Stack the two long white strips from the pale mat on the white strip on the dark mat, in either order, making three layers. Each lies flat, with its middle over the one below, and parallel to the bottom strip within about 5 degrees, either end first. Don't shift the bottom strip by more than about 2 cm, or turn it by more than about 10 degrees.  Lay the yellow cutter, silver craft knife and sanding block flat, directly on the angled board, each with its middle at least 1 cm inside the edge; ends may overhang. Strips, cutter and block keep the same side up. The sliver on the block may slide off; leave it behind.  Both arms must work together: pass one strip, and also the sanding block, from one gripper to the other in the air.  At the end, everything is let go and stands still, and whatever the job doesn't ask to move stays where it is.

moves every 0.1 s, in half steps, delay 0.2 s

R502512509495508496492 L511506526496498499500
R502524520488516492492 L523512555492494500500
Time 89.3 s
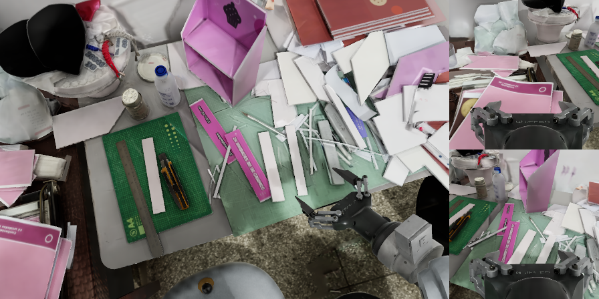C572 R548656284453559565580498560102e594614149 L387659226492560580599498511102e437606086

R496534532482522490479e632436590 L544512595488492498490e345512537
R495540543476528489483e704372660 L556514617484492497490e228466570
R501572532463532483472e704362723 L571528624476492497485e192474641
R506592529456538480480e649406752 L578540630470490497491e212502718
R511604524450542479472e590456749 L596546619465488498488e278542763
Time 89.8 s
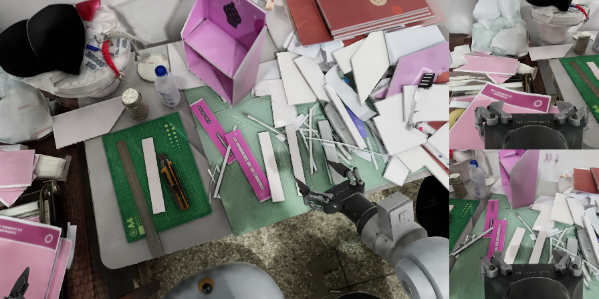C572 R548660292466567566589500546079e609609163 L392660244487564575598497519092e414611096

R518604524450544479481e541496730 L603552602461486503492e357574785
R520584523457536483480e512506681 L623548583461486505488e444604782
R518560522471526487489e496506630 L643538574463488504491e523622770
R510522522492510493494 L662530572469492499487e445484826
R500506508 L666522571474492496491e406342866
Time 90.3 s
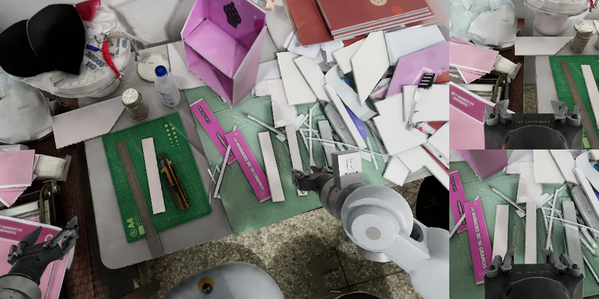C572 R548678297490588547599503517044e625602204 L413668265483578560595496532075e381621141

Re515458532 L638536556472488502488e436278869
Re519442541 L626552546469482507492e509298837
R506500502 L611562548467478511488e570342787
L598558557474478511492e610406711
Re510450536 L570542551486486504491
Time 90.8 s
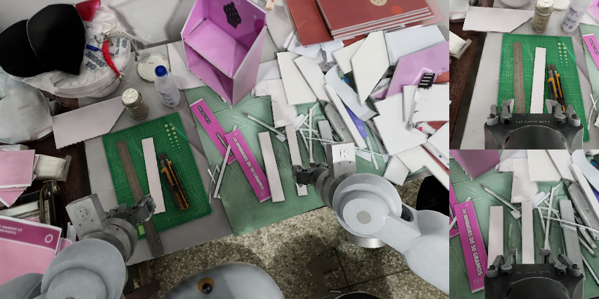C572 R549679299492589545599501514040e626596215 L453675277489590542592493538057e378609202

Re513434546 L556536528490490499495
R506498502 L531520514494494498500e537494530
L510506507e512486516
L492500506
hold
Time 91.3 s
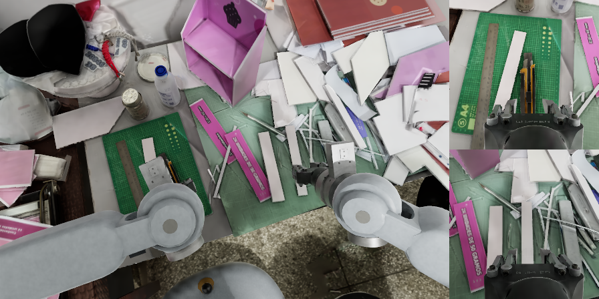C572 R549679299493589546599501514040e628591219 L469683285485594530589500546048e396599229

hold
hold
hold
hold
hold
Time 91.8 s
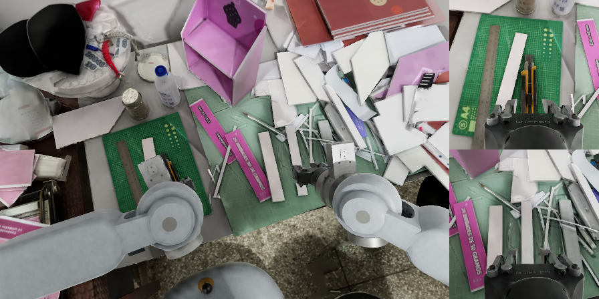C572 R549679299493589545599501514040e628590220 L469683285484594530589500546048e396598230

hold
R498516508 L496510505
R497530518 L495522511
R498544520e488532513 L489534515e503480511
R497546522e486528519 L488540517499504502500e504474516
R502534515 L488534519
R500524506 L494530513
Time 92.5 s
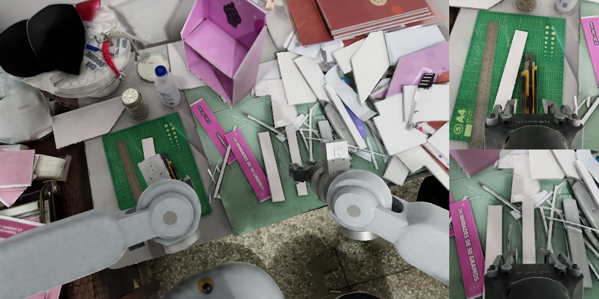C572 R548685302492589545599501514040e626594221 L467688287485594530589499546048e396597230

R499512502 L500522506e507488511
R500506500e501484517 L501514502e508478515
R500500500498500499472e504476522 L501502502502500501472
R504500501499500498472 L502500501500500500472
R502500501500500500481 L504500499500502500481
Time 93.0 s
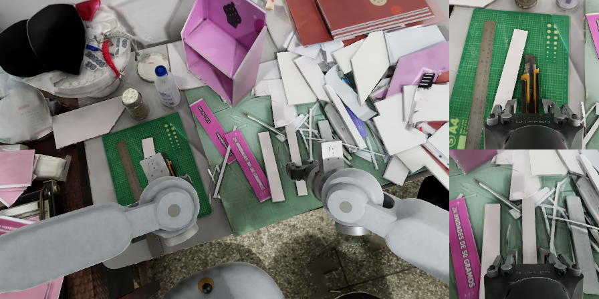C572 R548689303492589545599502514036e625596223 L466694290484594531589500546044e397594233

R502502501500500500489 L504498499500502500489e507476512
R501494498500500500489 L504490499500502500489e506468514
R502484501500500500489e506472516 L502482501499502502489
R500466500e509456519 L502468501
R498452501 L504456501
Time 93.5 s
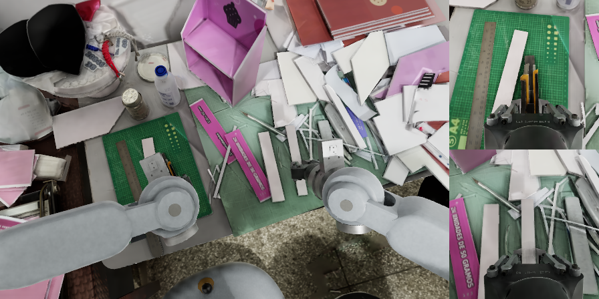C572 R548689303493589545599501514024e625594224 L466694290484594531589500546031e398591234

R496454501 L506454502
R497460503 L504462501e496464507
R498478501 L502478501e498472506
R498490501 L501490502
hold
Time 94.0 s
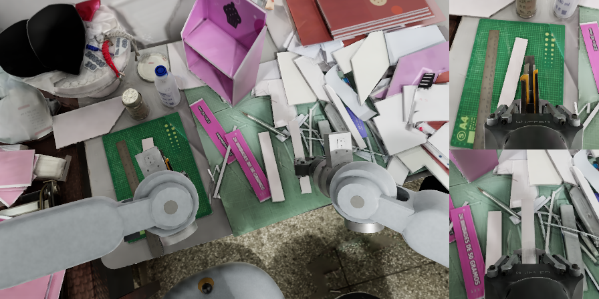C572 R549680303492589545599501514024e627585227 L466685290484594530589501546031e397585235

hold
hold
hold
hold
hold
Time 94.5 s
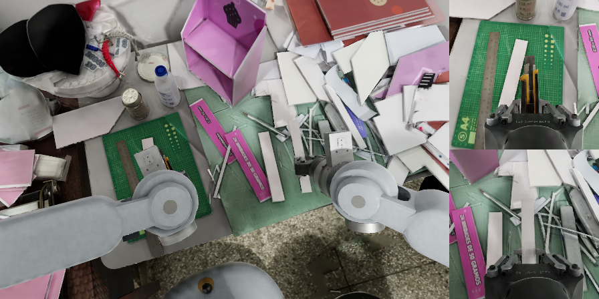C572 R548679303492589545599501514024e627586228 L466684290484594530589501545031e396583235

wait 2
R472500496 L472498510
R444498491 L442496518
R394498485497496503490 L397494529500498500490
R369496483498494501490 L379492534
R349494481498492506490e407624551 L364492540499496502490
R347492481498492506490e399598564 L368494544
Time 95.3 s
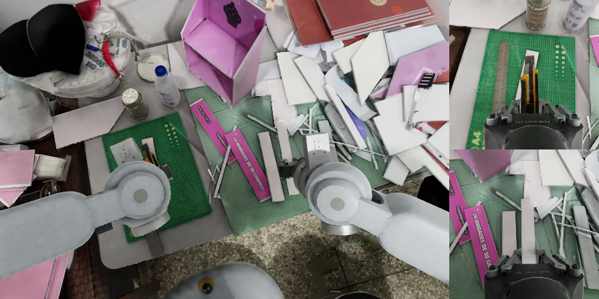C572 R537679302495590544599499514024e619602229 L453683294485594531589500545031e389581230

R356492486498494501490 L376500559e460504459
R353496483498494501490 L382506573e477516472
R355498481498494501490e407468643 L394514587500496500490
R364498486498494499490 L396518596
R368502494501492496490 L414516583500494500490
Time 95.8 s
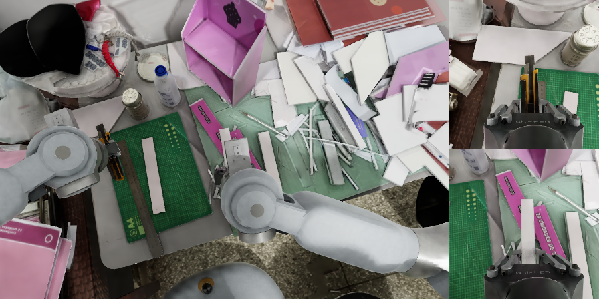C572 R500678296490591541598502518024e593624246 L424683308484594530589500546031e378579221

R365510490501492498490 L431512563e517520513
R367514491501492498490 L461508532e509516505
R370520488e367488547 L485504508
R394516491501496498490e390486533
R416512493
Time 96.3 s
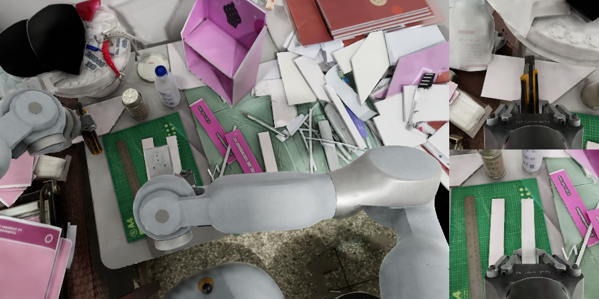C572 R470680292489591539597502523024e568614272 L408686324483594530587500548031e381582223

R458508500
R485504500e486494506
Re500492506
R499500504
hold
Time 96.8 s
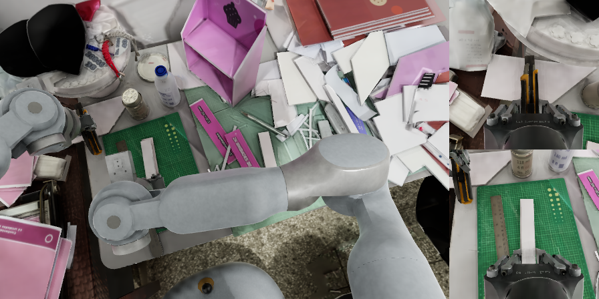C572 R453682290489591539597501525024e550612277 L408686324483594530588500548031e381582224

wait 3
R498510508 L495510509
R495520515 L491522516
R496530520e494478513 L486530519
R495534517e491472516 L482534518
R499522518 L486526512
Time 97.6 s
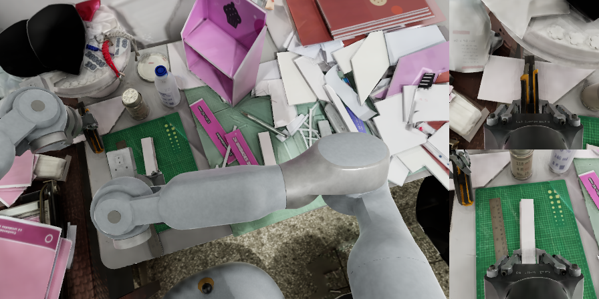C572 R453685292489591539597502525024e550612277 L408688326484594530588499548031e383583225

R500514508 L490516505
R499506502498498499514 L495506503501500502514
R498502499498498499510e493470517 L498502501501502502510
R501490496500500500507e494460521 L499492498500500500507e498482501
R502478499 L500482494e494476500
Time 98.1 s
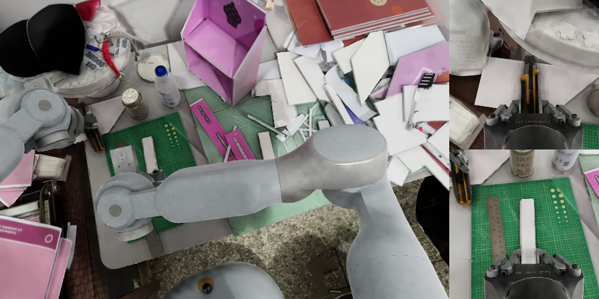C572 R452689294489592538597501525029e549608279 L406693328483594530588500548036e385585226

R501466490 L499466496
R502460486 L501462490
R502462488e496454520 L503466490
R498468491e494446521 L504470495
R500480500 L501484498
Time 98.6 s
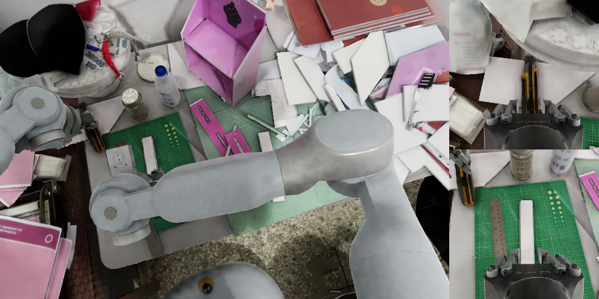C572 R453683292489592538597501525033e548602282 L407687326484594530588500547040e383580226

R499494498 L496494501
R499500496 L494498500
R499500496 L494498500
hold
hold
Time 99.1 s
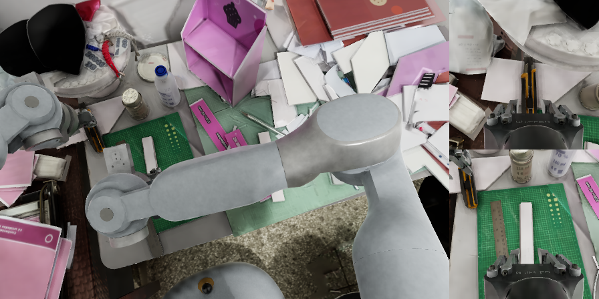C572 R453680292489592539597501525033e548596285 L407684325484594530588500547040e382579225

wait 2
R527498500
R556496502502502501500
R598494509
R619494507502502501500e612460494
R636492508504504501505e626454484
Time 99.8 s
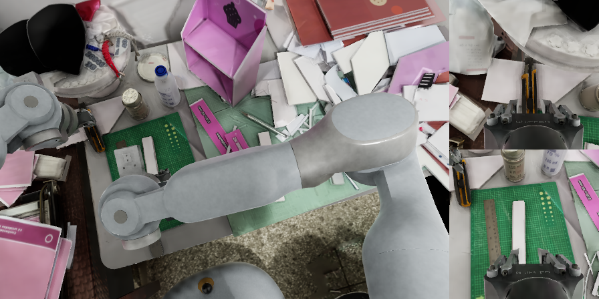C572 R460680292489591539597501525033e555594284 L407684325484594530588500548040e382579225

R636490506504504499505
R637492502502504499505
R635490503504502501500
R639490504504504501500
R639492502
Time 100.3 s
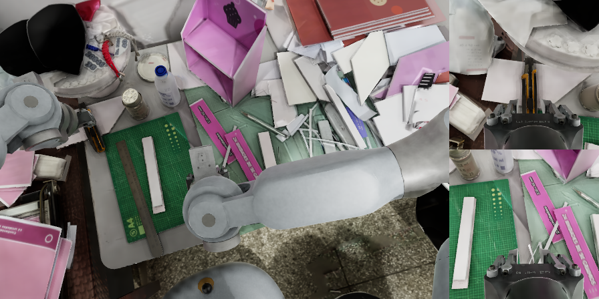C572 R489678294489590542598501522037e582586279 L407684325484594530588500548040e382579225

R637492504502504499500
R638492506504504499500e616468378
R639496502502506499506e605466367
R643498504502506499506
R641504505502506499506
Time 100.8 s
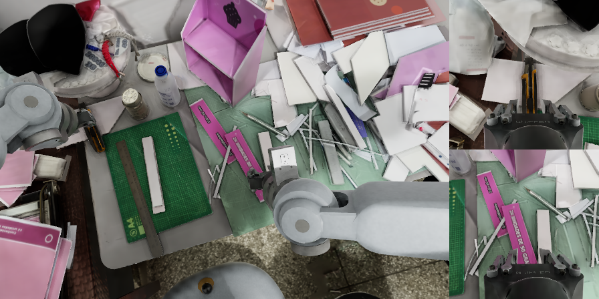C572 R525676296489588546598502520039e615575253 L407684325484594530588500548040e382579225

R645510504502506499500
R643516504502506499500
R649518505503508497500
R620514505501506496500
R598512502501506496500
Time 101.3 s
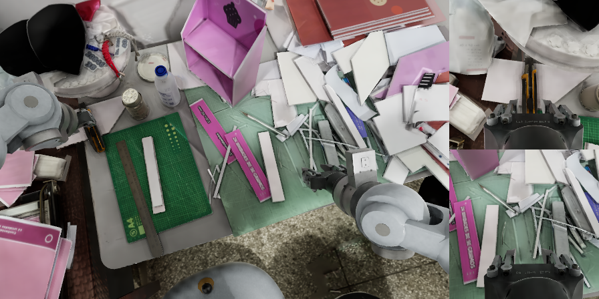C572 R557677297489587549598503518046e630564224 L407684325484594530588500548040e382579225

R551506503e501476484
R527504500e498484499
R506500502
hold
hold
